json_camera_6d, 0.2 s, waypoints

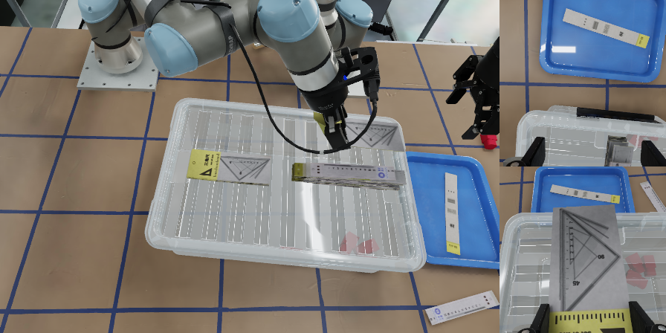R 192 -72 662, 47 46 75, -7 87 -49, 74. L 419 -93 649, -4 53 85, 1 85 -53, 88. Camera 830, 6 -49 -87
{"right": {"position": [0.192, -0.072, 0.662], "rotation": [0.881, -0.178, -0.438, -0.068, 0.869, -0.490], "gripper": 0.074}, "left": {"position": [0.419, -0.093, 0.649], "rotation": [0.999, 0.011, 0.037, 0.010, 0.849, -0.529], "gripper": 0.088}}

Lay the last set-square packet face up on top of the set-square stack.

{"right": {"position": [0.079, -0.066, 0.656], "rotation": [0.878, -0.182, -0.442, -0.071, 0.865, -0.497], "gripper": 0.062}, "left": {"position": [0.451, -0.094, 0.651], "rotation": [0.999, 0.013, 0.038, 0.009, 0.849, -0.528], "gripper": 0.087}}
